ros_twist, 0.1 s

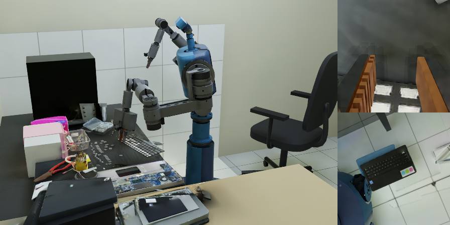R 324 -486 259, 36 7 -93, -6 -99 -9, 68. L 434 220 30, 15 15 -98, 72 -69 0, 20. Base. Camera 210 1979 819, -1 -94 -34, -100 1 0

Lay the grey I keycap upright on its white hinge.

right_twist: {linear: {x: 0.000, y: 0.000, z: 0.000}, angular: {x: 0.00, y: 0.00, z: 0.00}}
right_gripper: {position: 0.068}
left_twist: {linear: {x: 0.041, y: 0.040, z: 0.000}, angular: {x: -0.15, y: 0.17, z: 0.14}}
left_gripper: {position: 0.020}
cmd_vel: {linear: {x: 0.000, y: 0.000}, angular: {z: 0.00}}
